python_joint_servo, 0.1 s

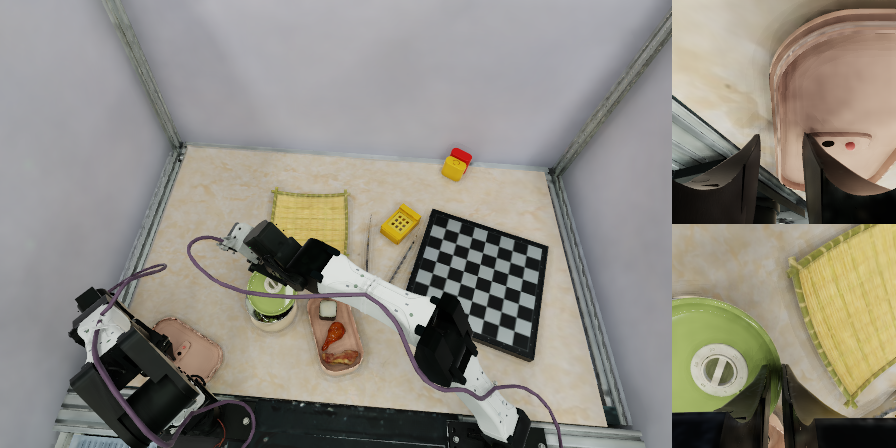R joints 62 134 128 -45 13 -15, 307 185 129, 46 45 -77, 87 -38 30, 7. L joints 52 77 37 -50 0 -12, 98 423 19, 0 0 -100, 90 -44 0, 31. Camera -81 45 943, 53 2 -85, 8 -100 2
right.servo_j([1.088, 2.343, 2.229, -0.782, 0.221, -0.256])
right.gripper.move(0.007)
left.servo_j([0.911, 1.341, 0.647, -0.868, 0.003, -0.202])
left.gripper.move(0.031)

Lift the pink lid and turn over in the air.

right.servo_j([1.092, 2.342, 2.222, -0.776, 0.220, -0.259])
right.gripper.move(0.000)
left.servo_j([0.908, 1.350, 0.642, -0.871, 0.002, -0.205])
left.gripper.move(0.030)
